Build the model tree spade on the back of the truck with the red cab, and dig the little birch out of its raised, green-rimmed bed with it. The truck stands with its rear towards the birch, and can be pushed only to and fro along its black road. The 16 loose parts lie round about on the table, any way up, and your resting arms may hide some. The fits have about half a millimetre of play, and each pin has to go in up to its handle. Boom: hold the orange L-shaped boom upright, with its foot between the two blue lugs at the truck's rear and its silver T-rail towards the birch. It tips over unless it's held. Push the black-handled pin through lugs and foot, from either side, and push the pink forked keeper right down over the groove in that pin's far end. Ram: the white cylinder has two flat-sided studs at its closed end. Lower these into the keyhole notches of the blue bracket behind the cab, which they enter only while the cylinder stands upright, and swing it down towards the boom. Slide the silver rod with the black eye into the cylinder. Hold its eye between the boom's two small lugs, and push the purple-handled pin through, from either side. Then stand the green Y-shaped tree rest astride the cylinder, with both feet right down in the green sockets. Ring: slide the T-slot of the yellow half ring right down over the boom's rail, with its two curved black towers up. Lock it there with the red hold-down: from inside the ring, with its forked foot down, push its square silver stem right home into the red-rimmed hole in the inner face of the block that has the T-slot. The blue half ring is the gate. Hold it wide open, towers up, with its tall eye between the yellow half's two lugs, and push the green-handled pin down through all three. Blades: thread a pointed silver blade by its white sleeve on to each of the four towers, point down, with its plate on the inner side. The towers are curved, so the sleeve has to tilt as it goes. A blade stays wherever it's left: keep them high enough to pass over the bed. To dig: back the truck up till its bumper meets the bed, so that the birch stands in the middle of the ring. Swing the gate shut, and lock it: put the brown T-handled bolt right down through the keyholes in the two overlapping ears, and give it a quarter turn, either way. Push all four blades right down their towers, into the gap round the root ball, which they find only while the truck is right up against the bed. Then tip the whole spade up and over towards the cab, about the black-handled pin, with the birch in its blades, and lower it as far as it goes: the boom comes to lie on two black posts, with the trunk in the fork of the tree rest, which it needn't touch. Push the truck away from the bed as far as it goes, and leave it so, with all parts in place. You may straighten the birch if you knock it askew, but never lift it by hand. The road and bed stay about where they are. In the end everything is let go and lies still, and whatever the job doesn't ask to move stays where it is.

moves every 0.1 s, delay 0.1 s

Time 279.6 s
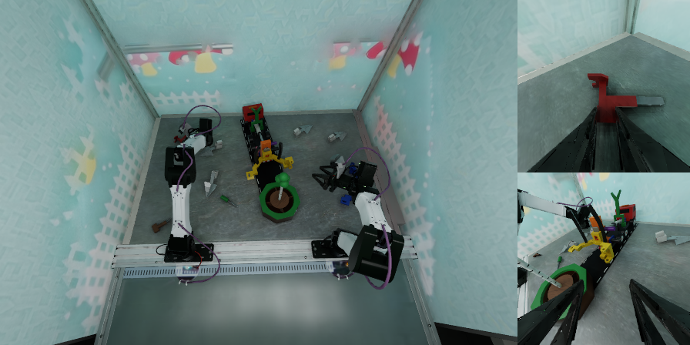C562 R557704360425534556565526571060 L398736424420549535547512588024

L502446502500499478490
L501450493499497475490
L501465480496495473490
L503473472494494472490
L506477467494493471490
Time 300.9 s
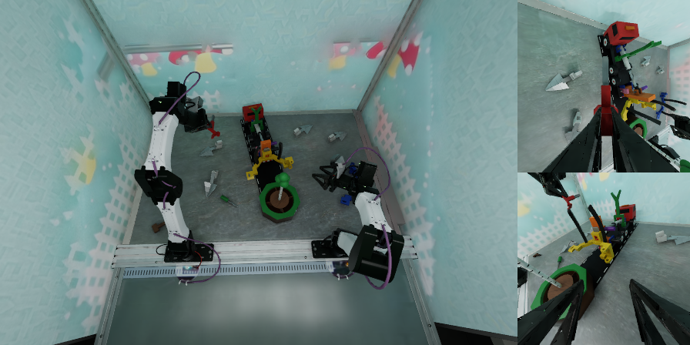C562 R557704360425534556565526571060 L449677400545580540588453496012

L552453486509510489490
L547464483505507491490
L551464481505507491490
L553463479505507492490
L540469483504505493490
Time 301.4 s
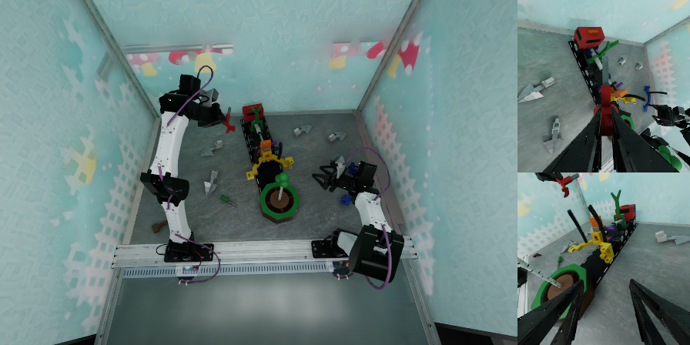C562 R557704360425534556565526571060 L467666397554574541584448482012

L536473483503502495490
L535482483501499497490
L542486480499499499490
L535485482
L534489483499497499490
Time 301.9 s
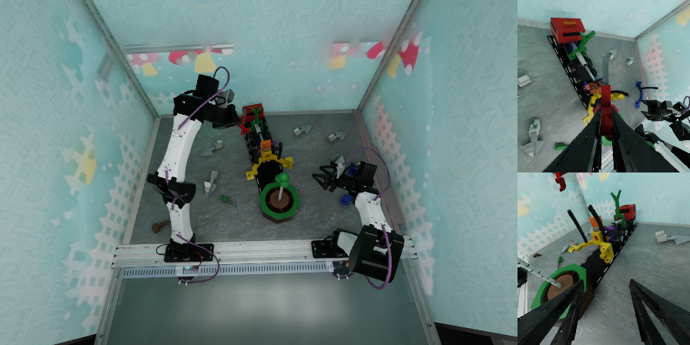C562 R557704360425534556565526571060 L482662390557573539582447478012

L530498483497494501490
L533504481495493503490
L528503484496494502490
L527511484495493504490
L523514486495490505490
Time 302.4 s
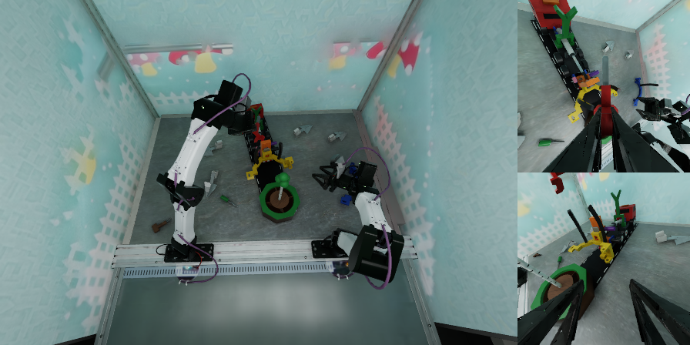C562 R557704360425534556565526571060 L495665383552577536585450483012

L525519484494489507490
L520516487495491506490
L519523486494491508490
L515526487494489509490
L515527485495487510490
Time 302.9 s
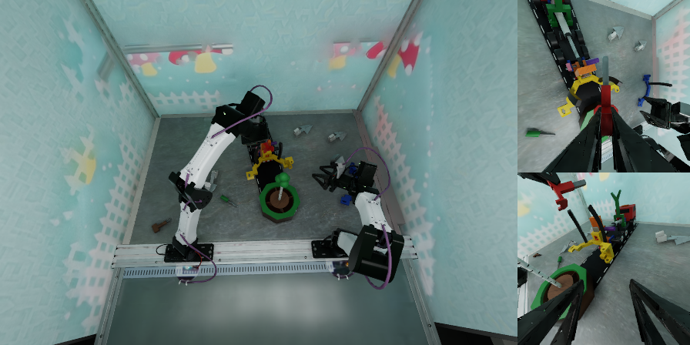C562 R557704360425534556565526571060 L504674378541585533591459493012

L514533484495487512490
L513539483495487514490
L509539486496487515490
L505539488497486516490
L502539488498486516490
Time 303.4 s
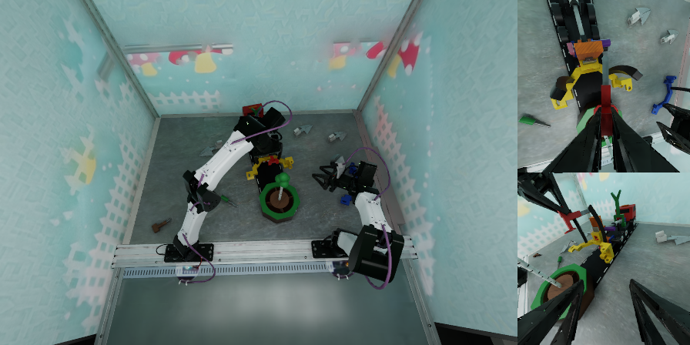C562 R557704360425534556565526571060 L510688372523593531597474506012

L499533490499487514490
L497530491500489513490
L497525494501490511490
L496521496501492510490
L497517497501493508490
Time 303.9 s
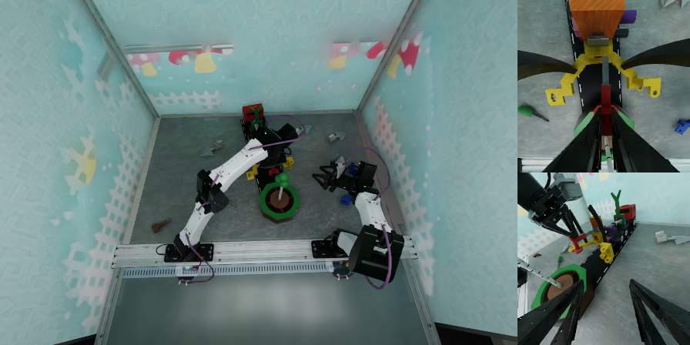C562 R557704360425534556565526571060 L511702368504596529598491517012

L497514497501495507490
L497511497501496506490
L497508497501496505490
L499507498502497504490
L499508498501497504490
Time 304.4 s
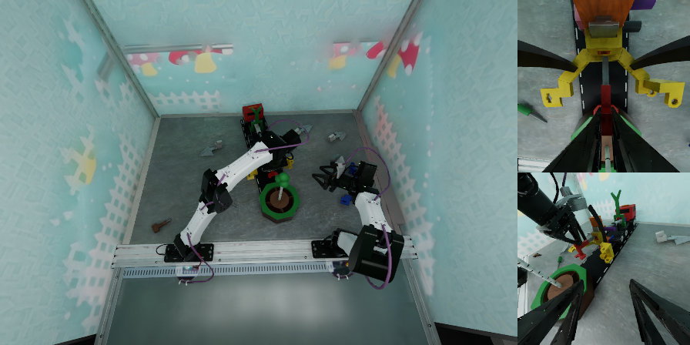C562 R557704360425534556565526571060 L511708368497596529598497521012

L500507499501498503490
L502506500502498502490
L502503500502498501490
L501500500503498501490
L502498500
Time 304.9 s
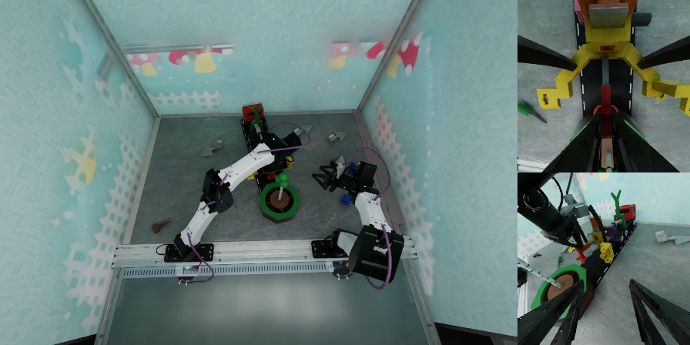C562 R557704360425534556565526571060 L511712368493596528598500522012

L502497500
L502496499
L502496499
L502496500
L501496500
L501496500
L501496500
L501496499
L501496499
L501496499
L501496500
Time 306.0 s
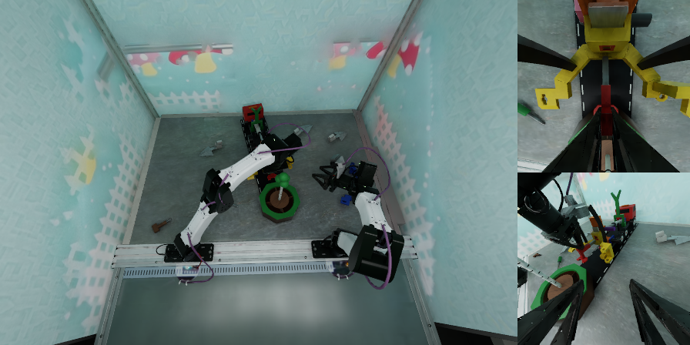C562 R557704360425534556565526571060 L511712368493596529597501523012

L501496500
L501496500
L501496500
L501496500
L501496500
L501496500
L500496500
L500496500
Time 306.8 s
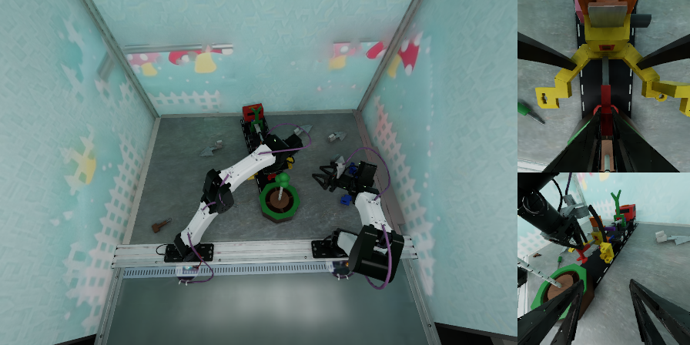C562 R557704360425534556565526571060 L511712368492595529597501523012

L500497500
L500497500
L500497500
L500497503501501500490
L501497505503501500490
L501497505
L501497504
L501497503
L500497502
L500498501
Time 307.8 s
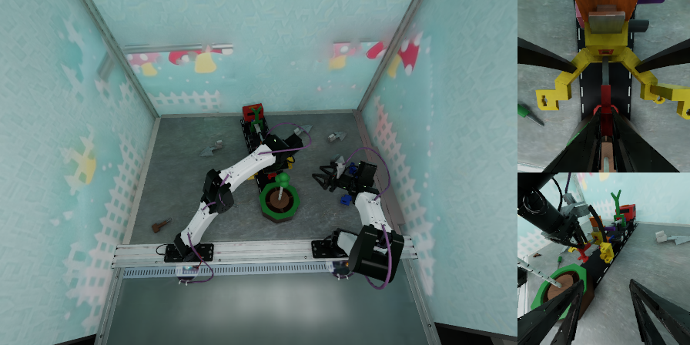C562 R557704360425534556565526571060 L511712369492595532597500524012

L500498501
L500498501
L500498501
L500498501
L500498501
L500498501
L500498501
L500498501
L500498501
L500498501
L500498501
L500498500
L500498501
L500498501
L500498500
L500498500
L500498501
L500498500
L500498501
L500498500
L500498501
L500497502
L500497502
L500497502
L500497502
L500497502
L500497502
L500497502
L500497502
L500498502
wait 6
